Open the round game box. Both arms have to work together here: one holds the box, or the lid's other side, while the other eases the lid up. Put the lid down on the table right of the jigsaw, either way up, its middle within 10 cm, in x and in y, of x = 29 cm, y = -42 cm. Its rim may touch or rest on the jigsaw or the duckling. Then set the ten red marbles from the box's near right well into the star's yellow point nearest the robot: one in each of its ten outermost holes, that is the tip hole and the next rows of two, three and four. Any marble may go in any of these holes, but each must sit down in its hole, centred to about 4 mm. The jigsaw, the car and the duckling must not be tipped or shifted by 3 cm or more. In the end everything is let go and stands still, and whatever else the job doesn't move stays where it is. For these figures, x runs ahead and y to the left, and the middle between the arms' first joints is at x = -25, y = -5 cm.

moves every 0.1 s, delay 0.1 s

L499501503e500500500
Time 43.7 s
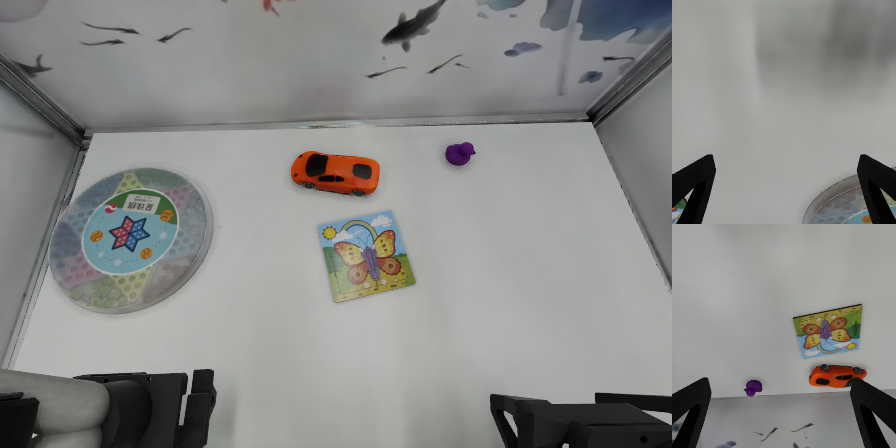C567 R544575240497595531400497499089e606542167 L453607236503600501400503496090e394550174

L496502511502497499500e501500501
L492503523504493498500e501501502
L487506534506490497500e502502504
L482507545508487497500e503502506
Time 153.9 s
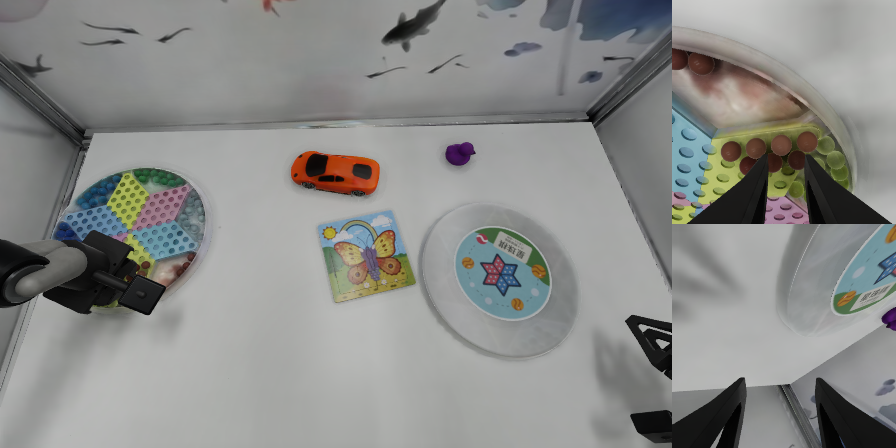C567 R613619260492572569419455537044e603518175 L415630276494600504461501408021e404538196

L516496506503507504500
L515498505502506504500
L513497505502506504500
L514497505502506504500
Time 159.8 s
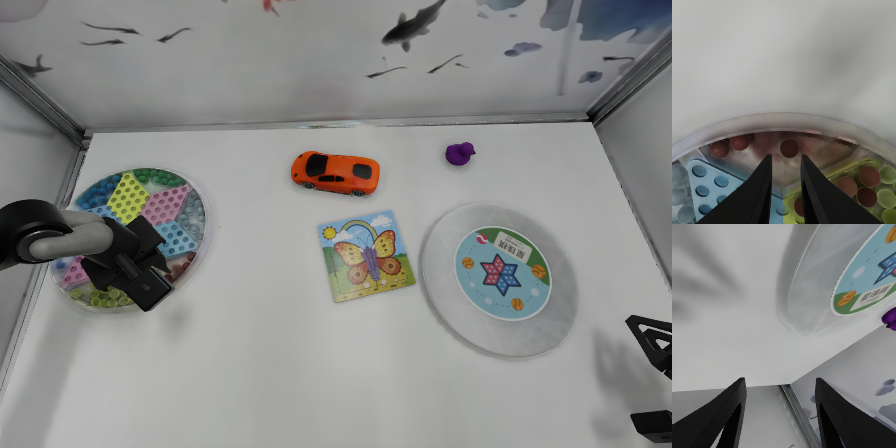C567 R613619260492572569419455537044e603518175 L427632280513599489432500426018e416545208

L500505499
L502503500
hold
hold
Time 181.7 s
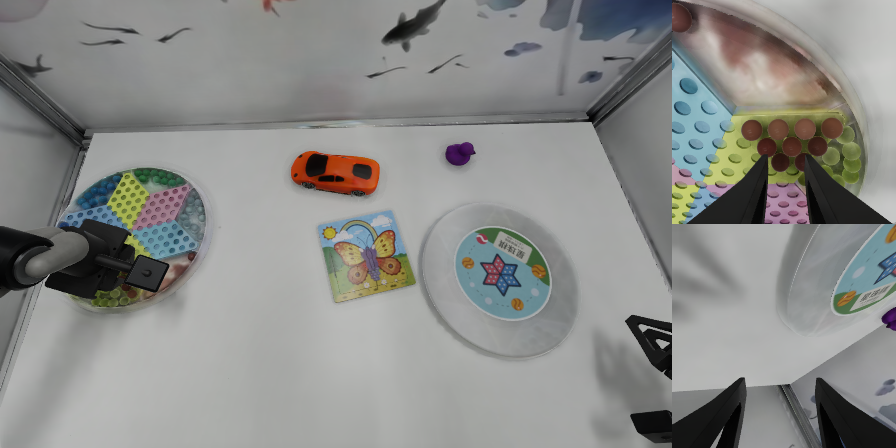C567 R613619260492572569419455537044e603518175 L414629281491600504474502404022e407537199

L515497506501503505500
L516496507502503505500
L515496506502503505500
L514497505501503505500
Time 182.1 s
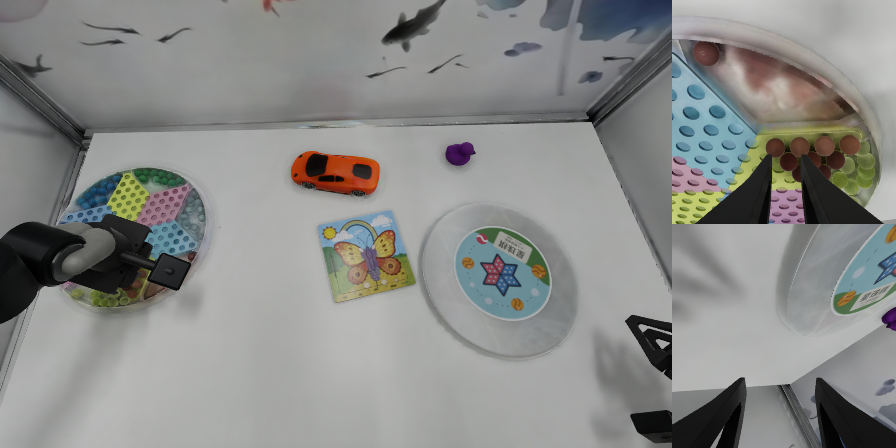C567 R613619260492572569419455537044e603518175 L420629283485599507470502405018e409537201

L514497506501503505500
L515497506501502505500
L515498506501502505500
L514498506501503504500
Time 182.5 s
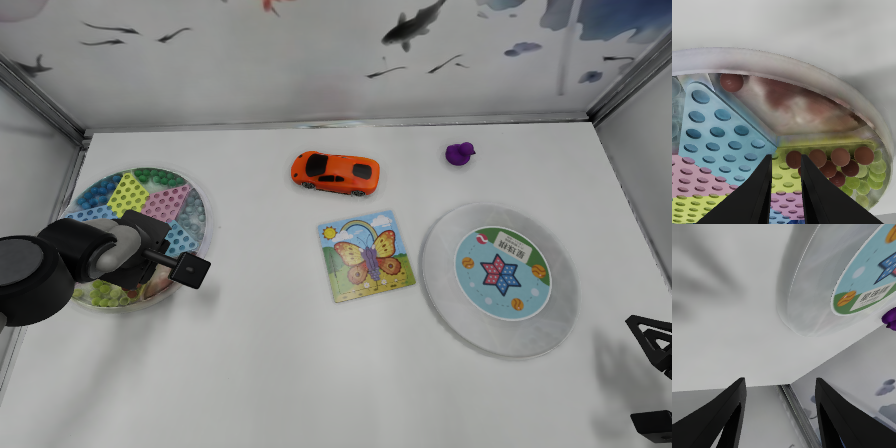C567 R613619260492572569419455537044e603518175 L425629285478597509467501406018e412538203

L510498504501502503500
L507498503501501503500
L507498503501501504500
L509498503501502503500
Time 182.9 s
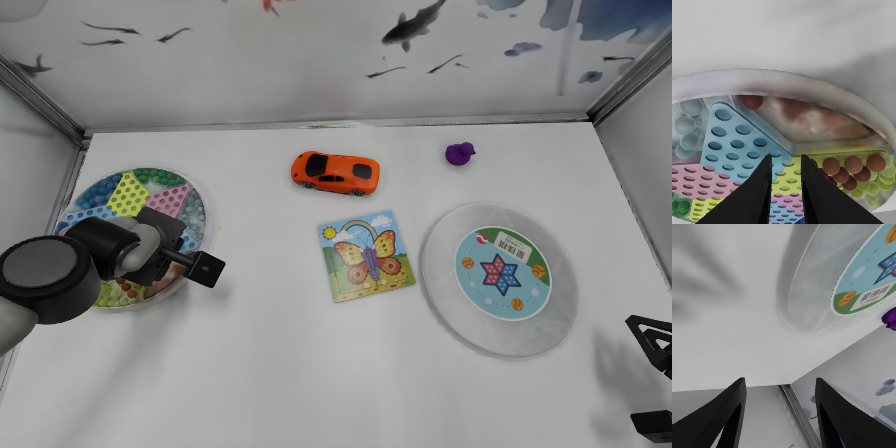C567 R613619260492572569419455537044e603518175 L427629287475596511465501406018e413539205

L510498503501502503500
L507498503500501503500
L507498503500501503500
L506498504
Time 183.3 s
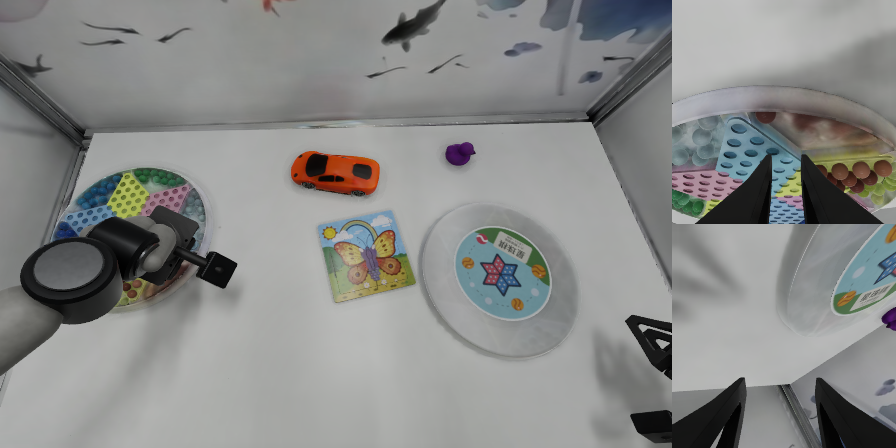C567 R613619260492572569419455537044e603518175 L431629288472595512463501407018e415539206

L503499502500501502500
L502499502500501503500
L503499502
L504498502501500502500
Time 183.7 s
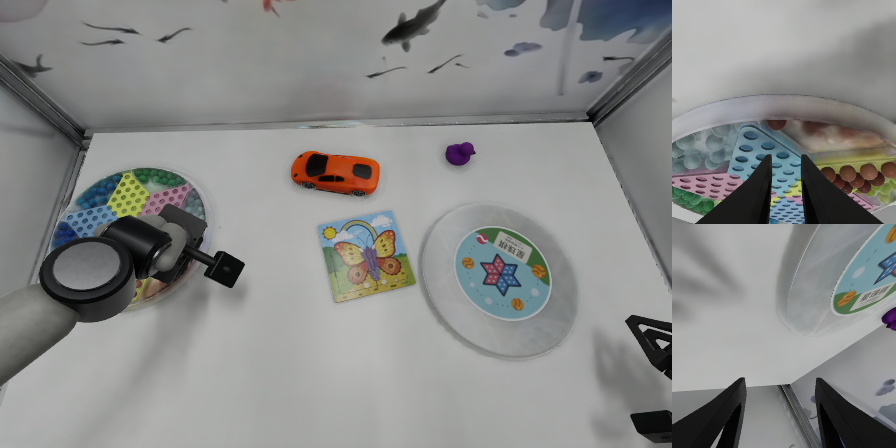C567 R613619260492572569419455537044e603518175 L434629289470595513461501408018e417540208

L501500502
L499502501
L500504500
L499504500
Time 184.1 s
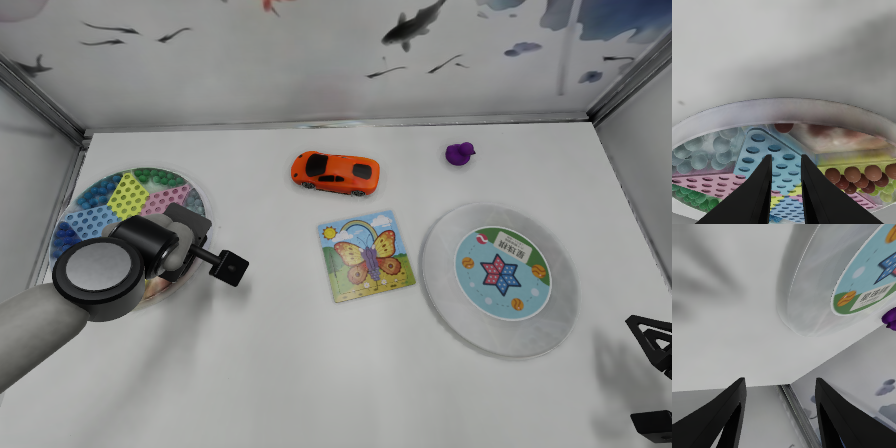C567 R613619260492572569419455537044e603518175 L434629290469594514461501408018e417540208

L499506500
L499506500
L500504500
hold
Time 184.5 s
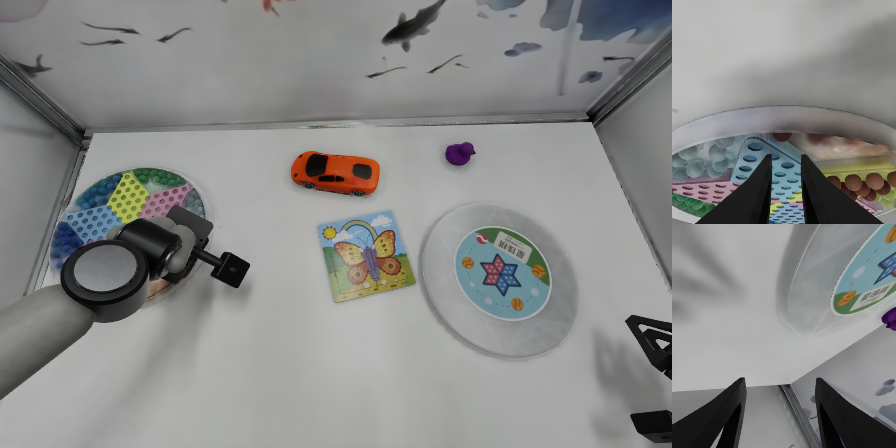C567 R613619260492572569419455537044e603518175 L434631289469594514461501408018e418541208

hold
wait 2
L501503500
L502506499
L502508499
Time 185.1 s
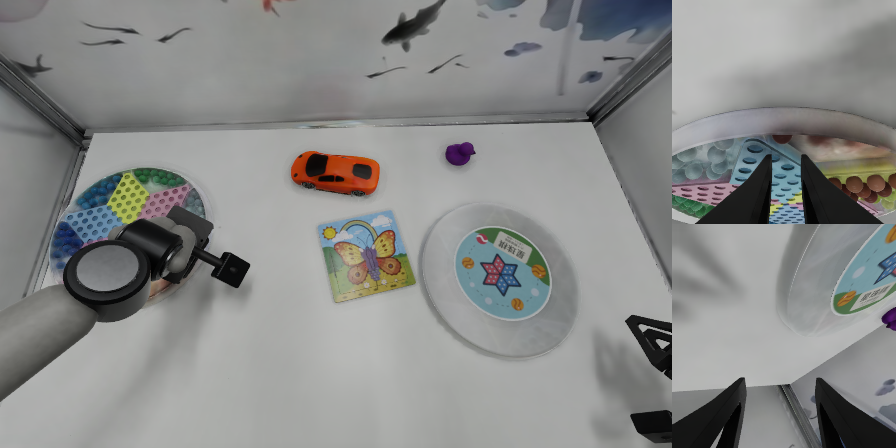C567 R613619260492572569419455537044e603518175 L434632289469594514461501408018e418542209

L501507499
L499504499
L498502498
L496502497
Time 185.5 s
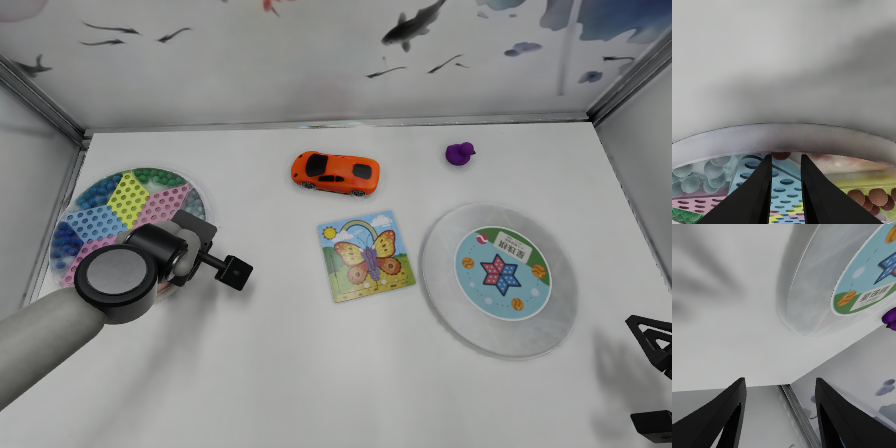C567 R613619260492572569419455537044e603518175 L435634289469594514461501408018e419543209

L495502496
L493502494
L491501492
L489501490
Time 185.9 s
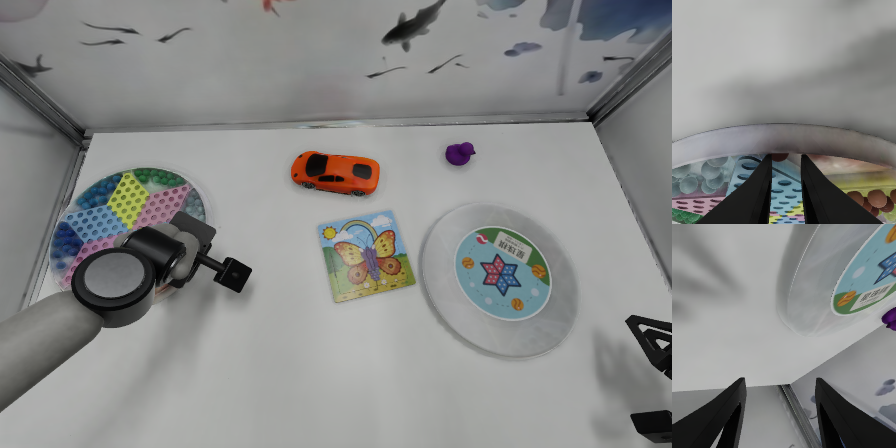C567 R613619260492572569419455537044e603518175 L433634288469594515460502408018e417543208

L489501490
L492502492
L495496495
L498490496
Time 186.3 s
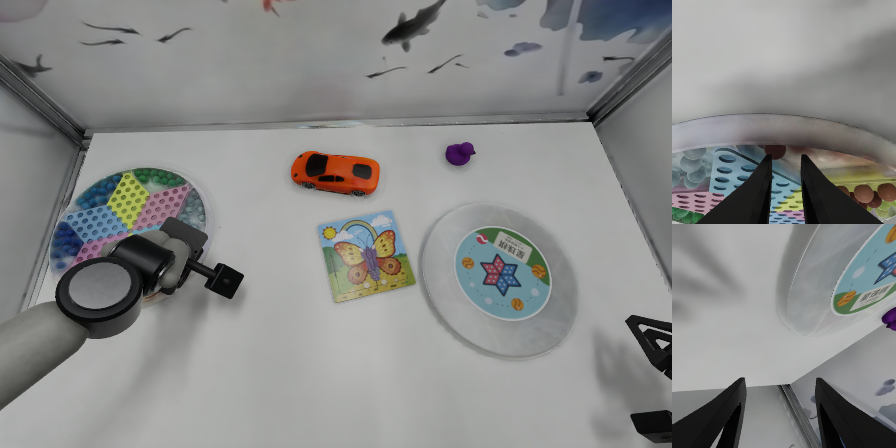C567 R613619260492572569419455537044e603518175 L431634286469594515460502408018e415541206

L498486497
L497487500
L497492500497499494500
L499497499493499488500
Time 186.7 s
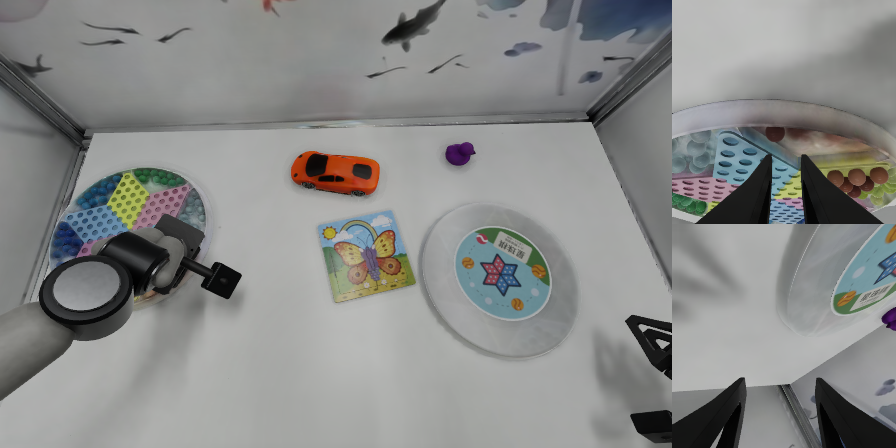C567 R613619260492572569419455537044e603518175 L432631285472595513460501408018e414540205

L498497501492499486500
L497499501493499486500
L500503497492500485500
L500503497492499485500
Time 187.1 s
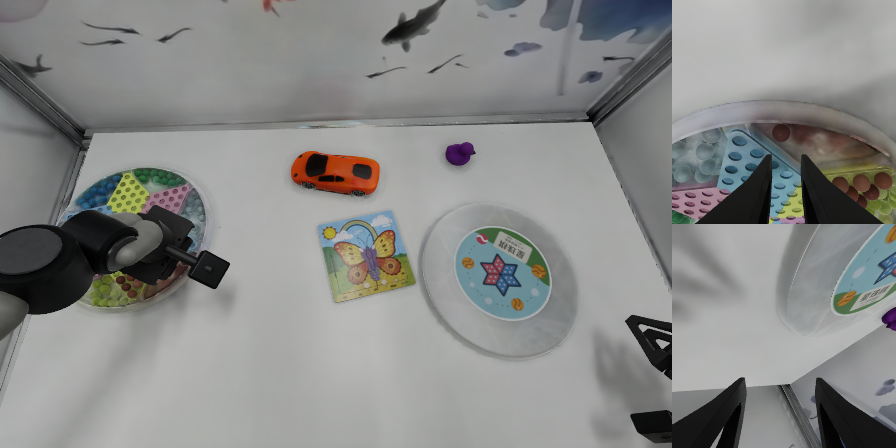C567 R613619260492572569419455537044e603518175 L433630286492600505460502408018e413540205

L499504498495499491500
L499506497497500497500
L504506497
L505506498
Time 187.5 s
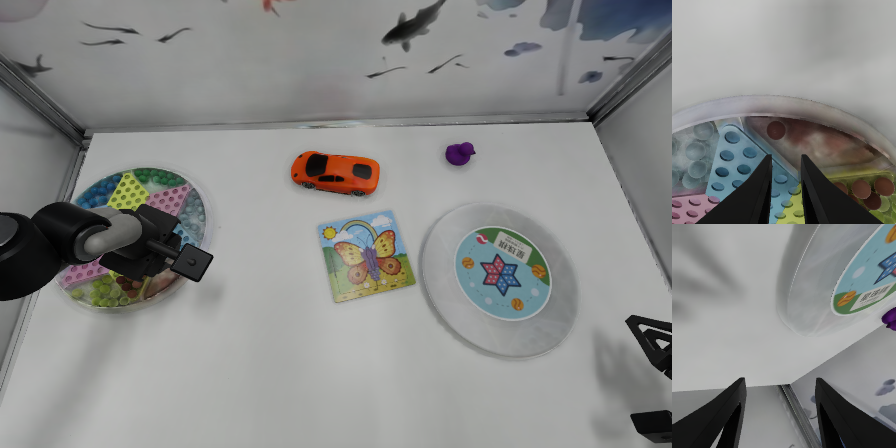C567 R613619260492572569419455537044e603518175 L432631286500600501461501408018e413541205

L501506498
L500506498
L501504499
hold
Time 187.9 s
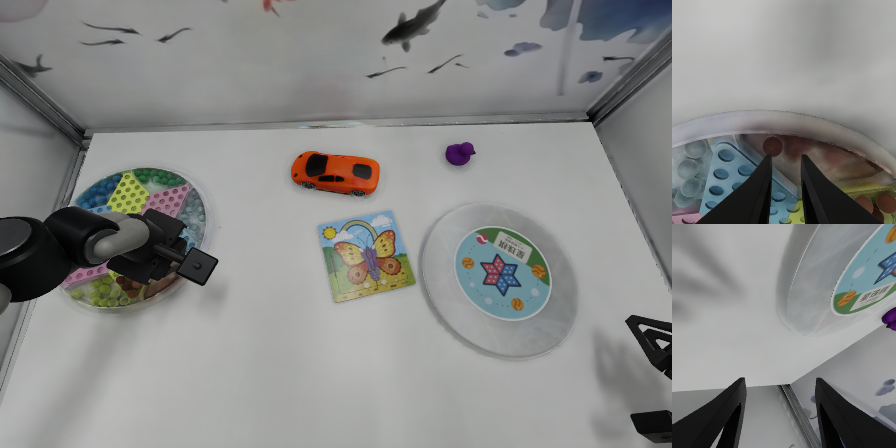C567 R613619260492572569419455537044e603518175 L431633285500600500461500408018e414543206

hold
hold
hold
hold
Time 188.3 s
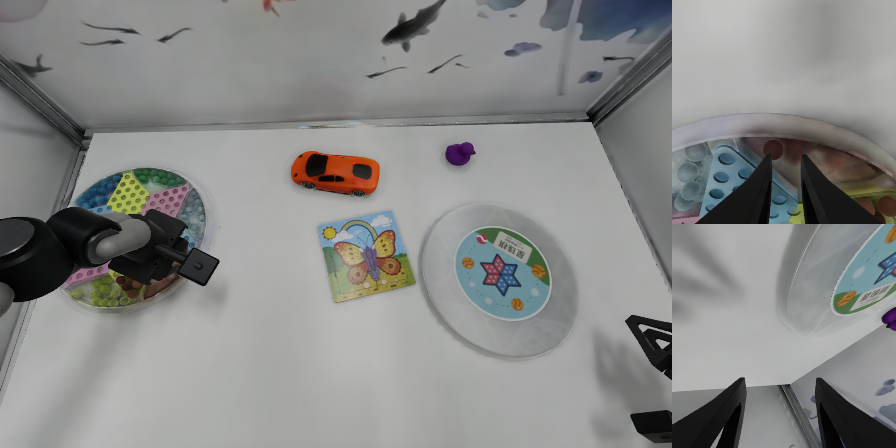C567 R613619260492572569419455537044e603518175 L432633285500600500461500408018e414543206

hold
L502501502
L504503505
L504504504
L503505501
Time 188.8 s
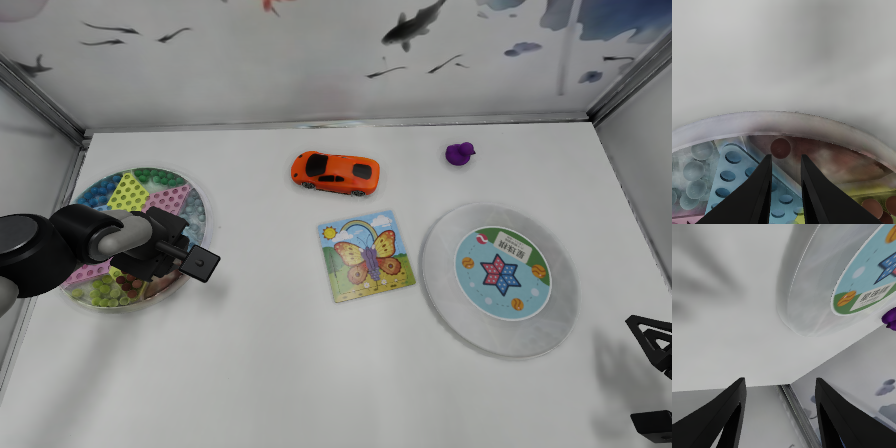C567 R613619260492572569419455537044e603518175 L433634287500600500461501408018e415544207

L500505498
L498504497
L498503497
L498503498
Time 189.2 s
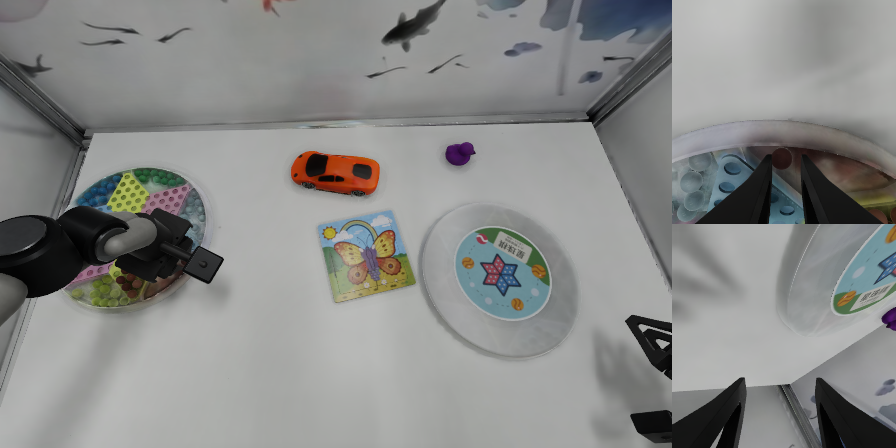C567 R613619260492572569419455537044e603518175 L433635287501600500461500408018e416545207

L498503498
L498504498
L498503499501500500492
L499502499500500500492
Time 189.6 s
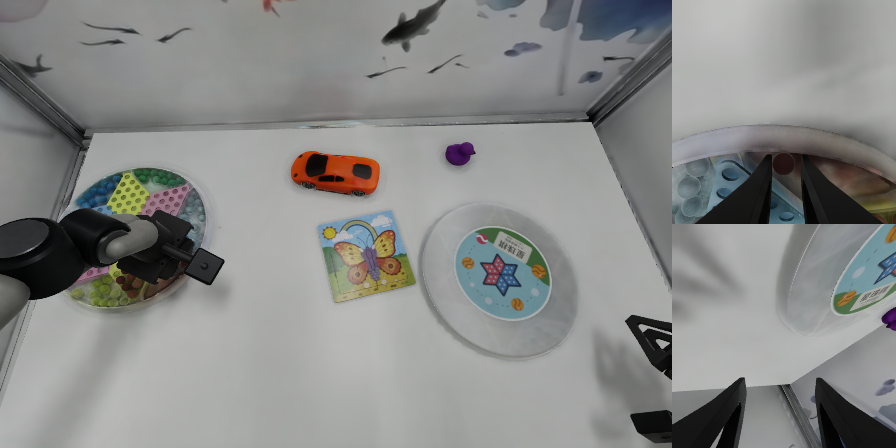C567 R613619260492572569419455537044e603518175 L433636286501600500461501408014e416545207

L498500499
hold
L498501499
hold
L498499498
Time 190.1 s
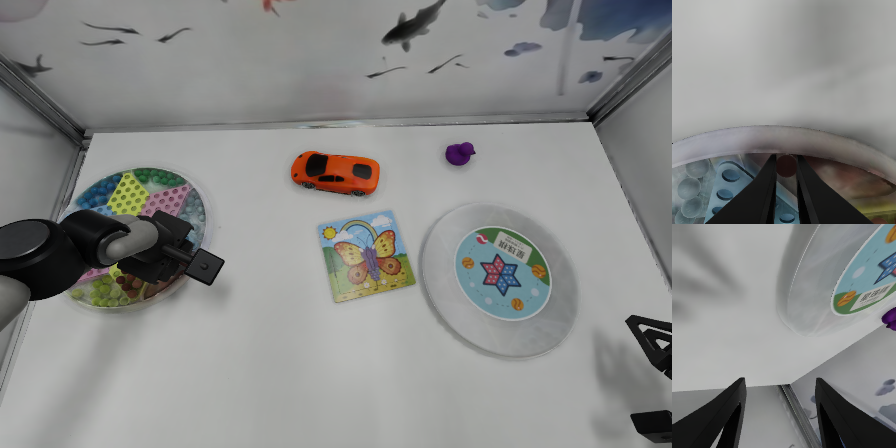C567 R613619260492572569419455537044e603518175 L433636286501600500461501408012e415545207

L497497498
L497490499
L498485500
L500482501
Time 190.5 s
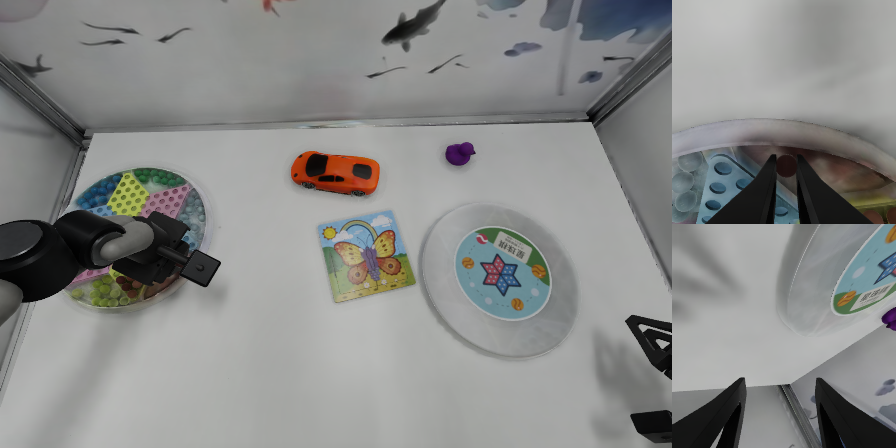C567 R613619260492572569419455537044e603518175 L432634285501600500460500408012e414544206

L499481502
L499486501
L493491500501498501500
L487495498500496501500
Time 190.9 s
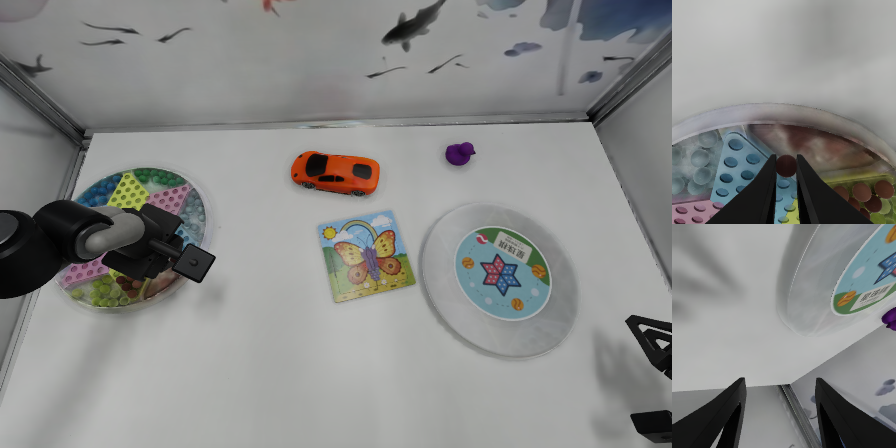C567 R613619260492572569419455537044e603518175 L431629286500600501460501408012e413541205

L483497498500496500500
L483496499500496500500
L487497499500497500500
L488497499500497499500
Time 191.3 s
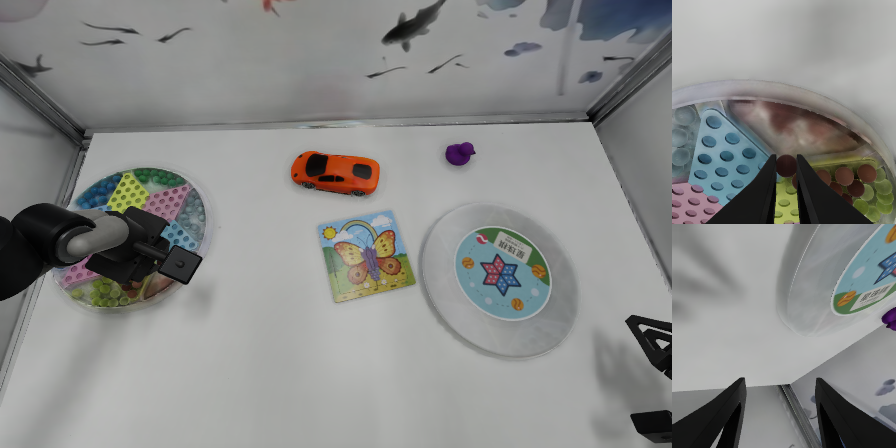C567 R613619260492572569419455537044e603518175 L426629284499600500464499407012e411540203

L487497500501497499500
L484497500501497499500
L484498499500496499500
L488498499500497499500
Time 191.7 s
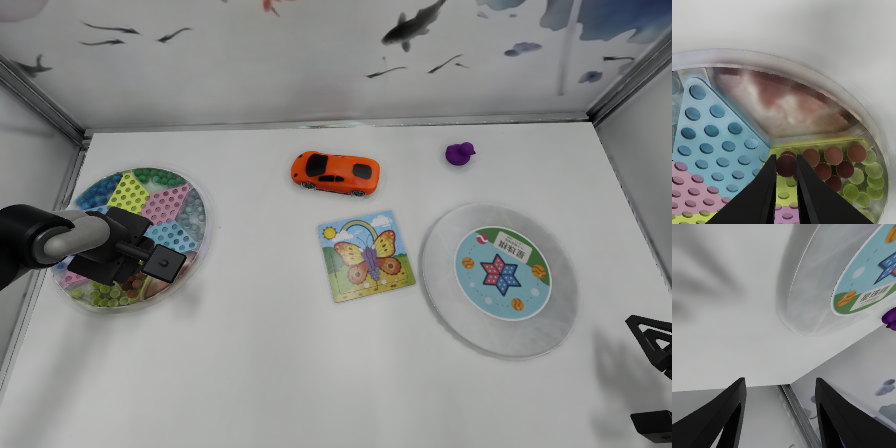C567 R613619260492572569419455537044e603518175 L420628284499600500468500405012e410539202

L489499498500497500500
L487500498
L485500499500497499500
L485499499501496499500
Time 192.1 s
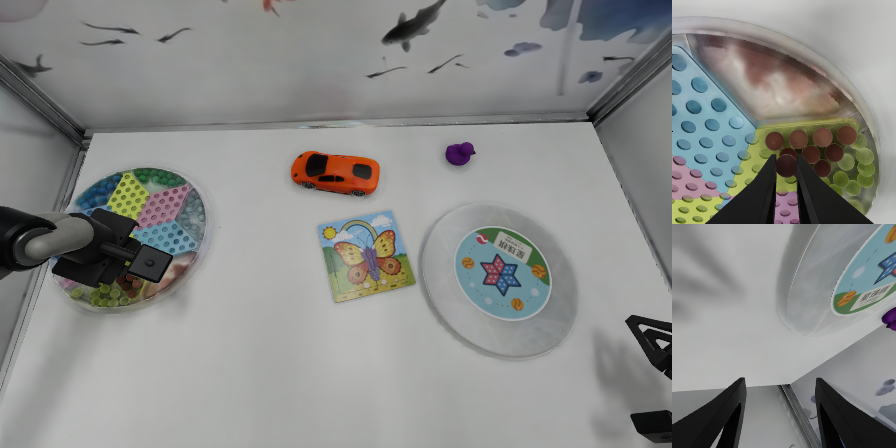C567 R613619260492572569419455537044e603518175 L415628283499600500470499405012e409538201

L488499499501497499500
L493500499
L495500500500498499500
L494500500
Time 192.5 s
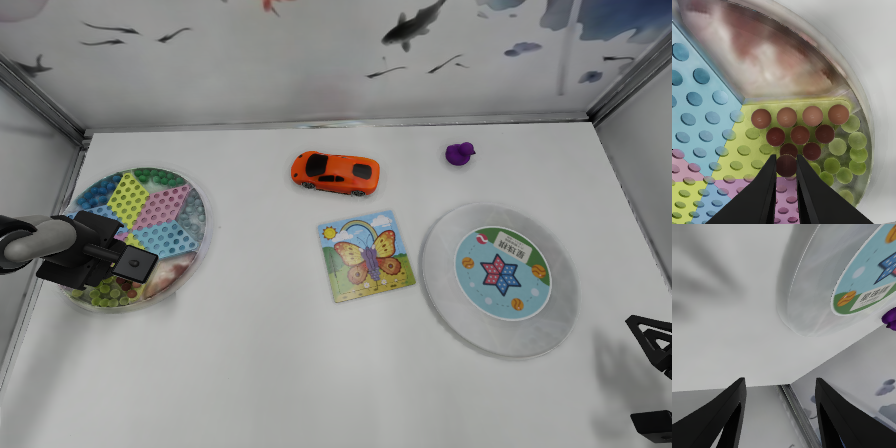C567 R613619260492572569419455537044e603518175 L412628282499600500473500404012e408538200

L491499500500498499500
L492499499500498499500
L493500499
L494500499500498500500
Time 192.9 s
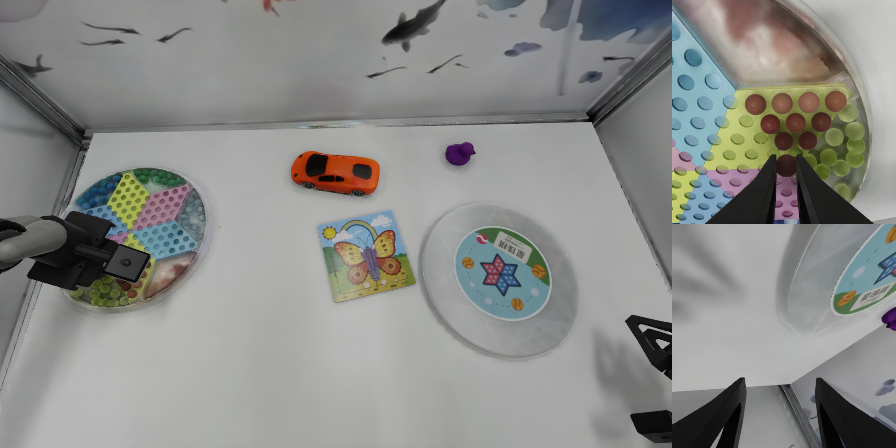C567 R613619260492572569419455537044e603518175 L408628282499600500475500403012e408538200

L495500500
L494500500
L493499500501498499500
L495499500
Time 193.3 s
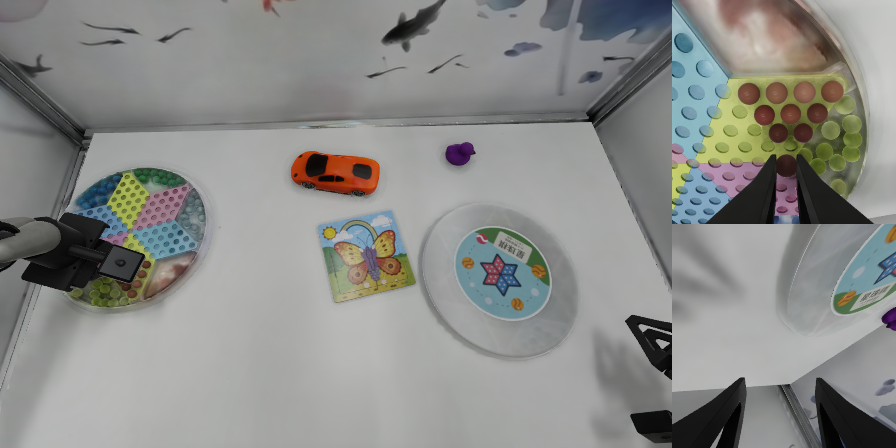C567 R613619260492572569419455537044e603518175 L406628281499600500476500403012e407538200

L496500500
L499501501
L500503501
L501505501
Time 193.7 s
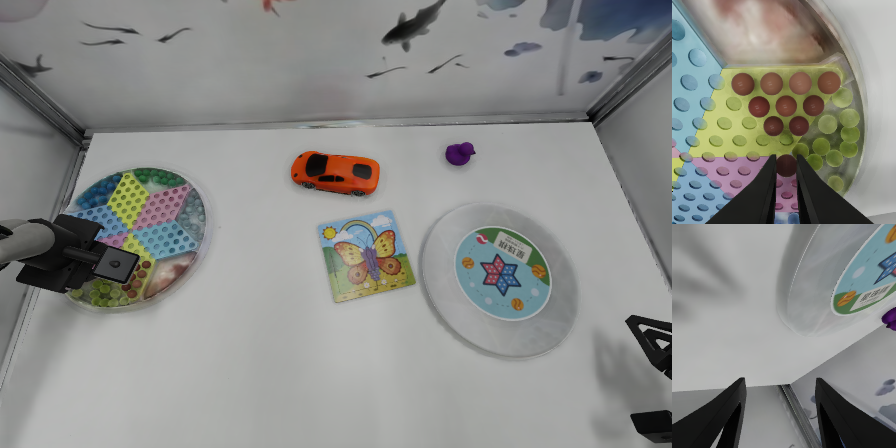C567 R613619260492572569419455537044e603518175 L405629281500600500477500403012e407539200

L501505501
L502505501
L502504502
L502503503
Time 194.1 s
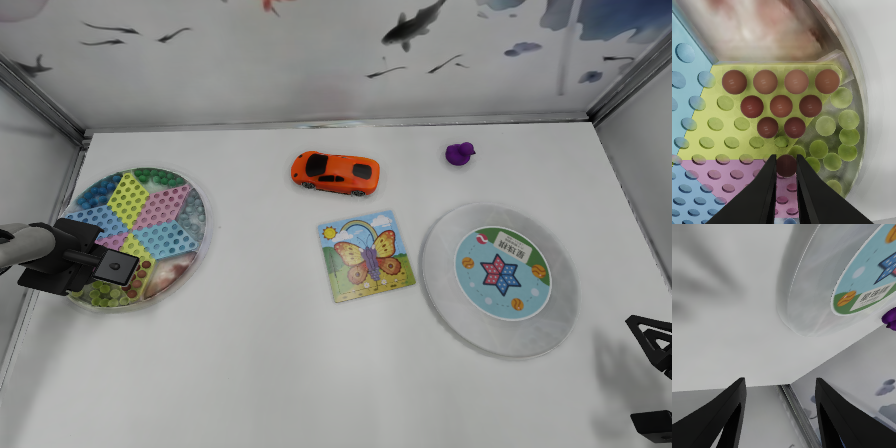C567 R613619260492572569419455537044e603518175 L404631280500600500478500403012e407539200

L502501502
L503500502
L502500502
L501500502
L503500502
L502499501
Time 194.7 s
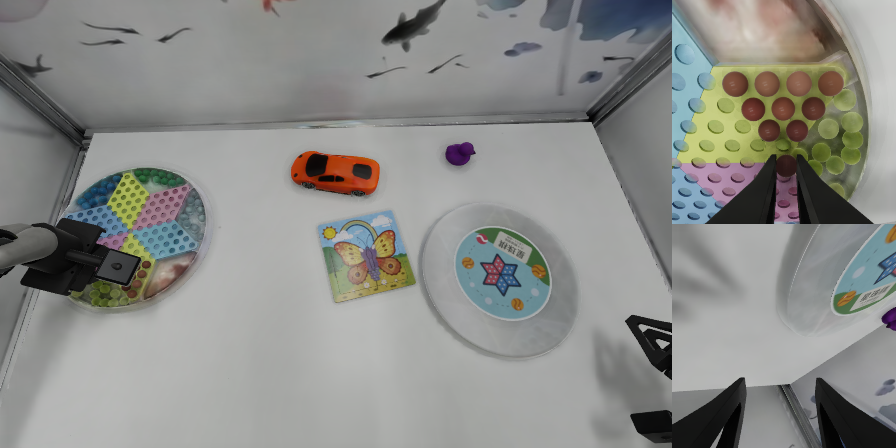C567 R613619260492572569419455537044e603518175 L405631281500600500477500403012e408540200

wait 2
L500502501
L501503501
L501505501
L500506500
L499505500
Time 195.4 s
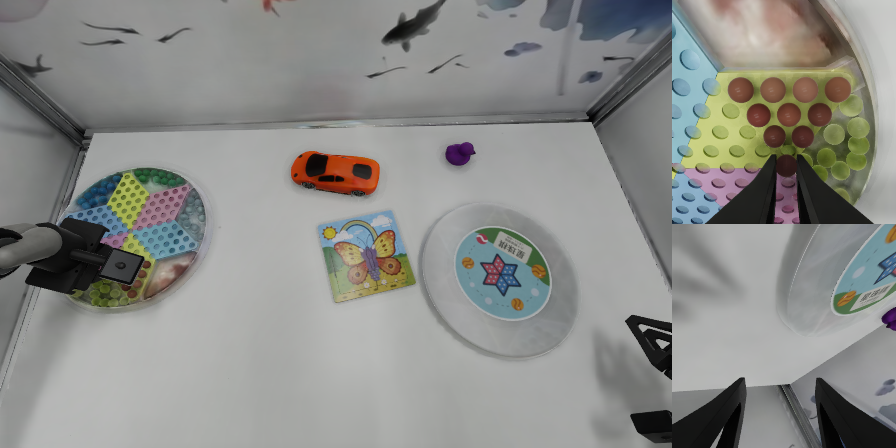C567 R613619260492572569419455537044e603518175 L405632281500600500478500403012e408541201

L500503500
L501501500500500500506
L500500500500500500506
L500501500500500501505
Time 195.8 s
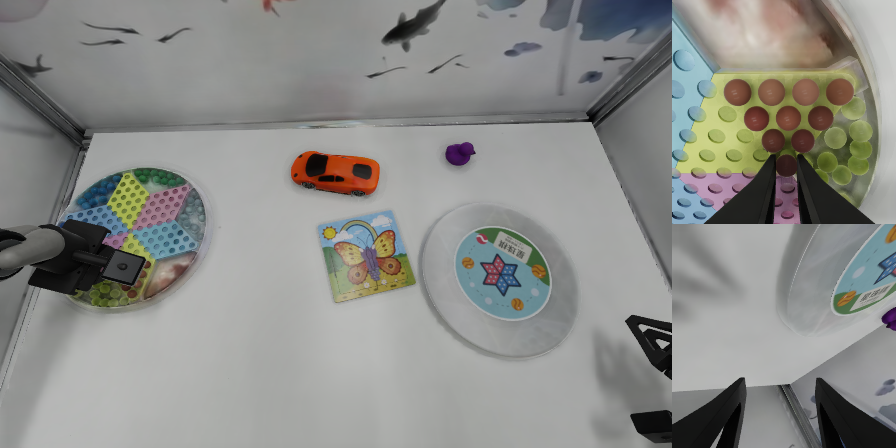C567 R613619260492572569419455537044e603518175 L405633281500600500478500403016e408541201

hold
hold
hold
L499498500
L498496499
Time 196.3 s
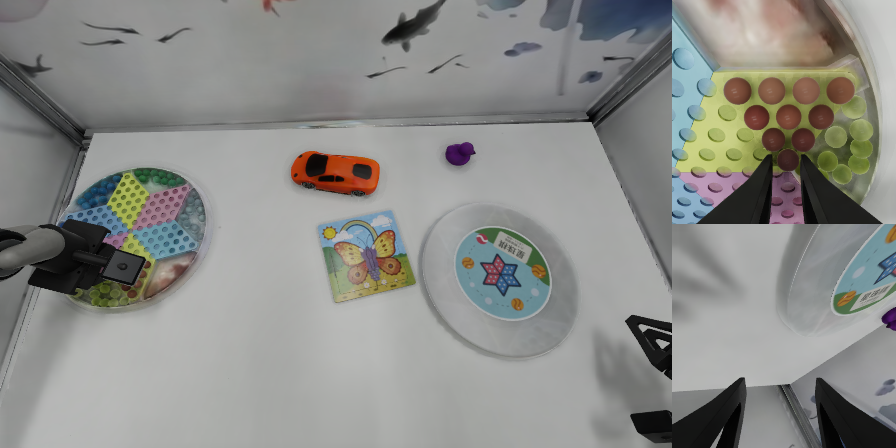C567 R613619260492572569419455537044e603518175 L405633281500600500478500402017e408541201

L499490500
L499486501
L498484501
L499484503500499500528
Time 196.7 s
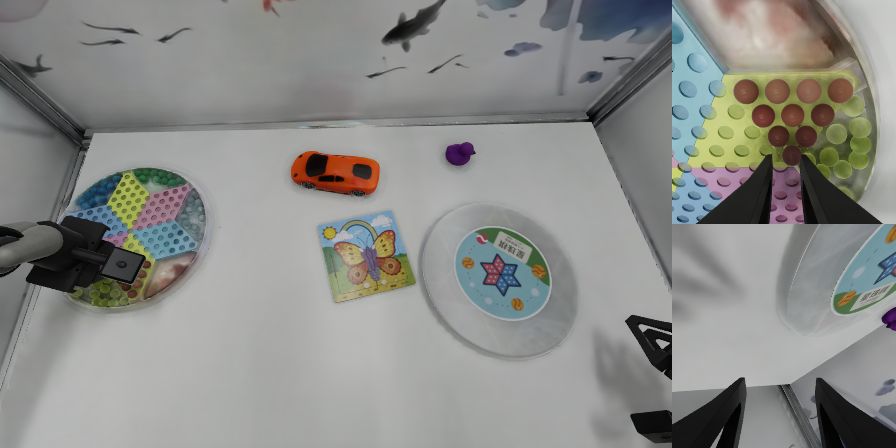C567 R613619260492572569419455537044e603518175 L406629283500600502477501403017e408540200

L502486503499499500528
L502487504499500500517
L504486506
L505486506
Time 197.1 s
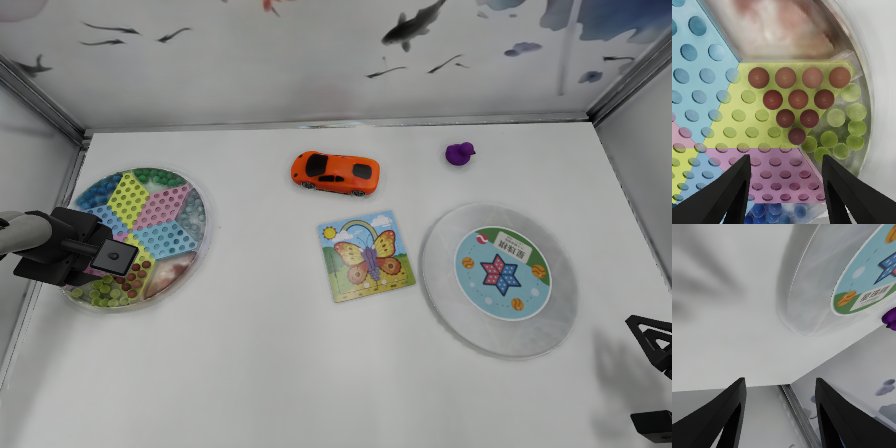C567 R613619260492572569419455537044e603518175 L405625283499600500478500403045e408538201

L505487507
L505491505
L503495502
hold
